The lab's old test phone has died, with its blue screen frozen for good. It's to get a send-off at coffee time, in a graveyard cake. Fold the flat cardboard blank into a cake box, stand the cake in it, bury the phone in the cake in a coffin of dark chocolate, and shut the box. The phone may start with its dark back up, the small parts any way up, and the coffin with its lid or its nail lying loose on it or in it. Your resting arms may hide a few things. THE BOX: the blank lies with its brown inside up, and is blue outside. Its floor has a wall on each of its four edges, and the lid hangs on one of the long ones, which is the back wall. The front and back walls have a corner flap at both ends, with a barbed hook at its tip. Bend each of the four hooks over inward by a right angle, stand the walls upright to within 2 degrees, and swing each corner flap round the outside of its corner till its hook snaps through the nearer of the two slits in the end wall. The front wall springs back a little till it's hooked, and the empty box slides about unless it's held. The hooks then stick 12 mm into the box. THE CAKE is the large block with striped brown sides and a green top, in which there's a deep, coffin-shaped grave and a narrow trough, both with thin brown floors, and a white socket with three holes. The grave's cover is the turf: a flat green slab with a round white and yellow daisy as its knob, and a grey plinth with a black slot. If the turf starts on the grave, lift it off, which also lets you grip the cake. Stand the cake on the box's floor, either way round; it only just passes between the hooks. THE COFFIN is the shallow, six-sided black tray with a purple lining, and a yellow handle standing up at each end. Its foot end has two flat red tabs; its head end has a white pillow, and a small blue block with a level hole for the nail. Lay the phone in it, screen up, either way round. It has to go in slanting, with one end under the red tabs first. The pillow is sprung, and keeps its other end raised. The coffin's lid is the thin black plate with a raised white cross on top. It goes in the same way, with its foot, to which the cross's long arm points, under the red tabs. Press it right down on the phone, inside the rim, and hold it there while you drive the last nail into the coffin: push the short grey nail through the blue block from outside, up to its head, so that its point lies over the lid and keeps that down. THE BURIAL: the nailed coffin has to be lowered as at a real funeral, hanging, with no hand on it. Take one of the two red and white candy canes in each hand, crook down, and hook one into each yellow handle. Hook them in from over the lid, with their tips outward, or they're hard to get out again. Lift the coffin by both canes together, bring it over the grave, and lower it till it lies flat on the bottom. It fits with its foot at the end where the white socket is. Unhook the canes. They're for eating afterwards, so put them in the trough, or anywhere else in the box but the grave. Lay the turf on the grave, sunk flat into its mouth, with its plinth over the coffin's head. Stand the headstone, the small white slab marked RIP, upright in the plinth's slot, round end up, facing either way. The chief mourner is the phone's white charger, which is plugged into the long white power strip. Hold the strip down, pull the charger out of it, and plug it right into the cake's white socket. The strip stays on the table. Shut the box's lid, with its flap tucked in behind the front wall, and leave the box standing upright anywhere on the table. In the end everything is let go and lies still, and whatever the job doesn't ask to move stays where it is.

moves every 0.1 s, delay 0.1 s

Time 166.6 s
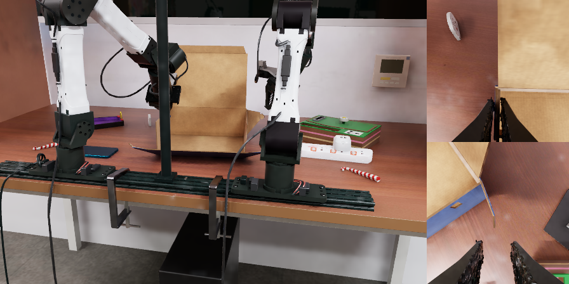C518 R545565534463587532564498577026 L463572544504577564600502491006

hold
hold
R497504501499502501500
R495509502
R493514503499503501500
